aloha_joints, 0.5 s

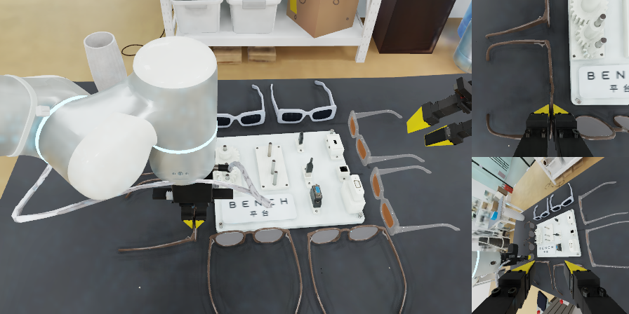R joints 64 7 -47 139 -26 53 36, 517 -252 265, 25 60 -76, 0 -78 -62, 44. L joints -28 -46 23 104 40 38 -44, 497 108 51, 0 6 -100, 3 -100 -6, 3. Camera 110 35 685, 65 -1 -76, -1 -100 0
[-0.488, -0.810, 0.403, 1.812, 0.696, 0.663, -0.761, 0.04, 1.114, 0.127, -0.826, 2.428, -0.455, 0.925, 0.637, 0.52]

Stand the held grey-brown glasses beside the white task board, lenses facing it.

[-0.487, -0.811, 0.403, 1.812, 0.696, 0.663, -0.761, 0.23, 1.110, 0.125, -0.822, 2.428, -0.452, 0.926, 0.635, 0.52]
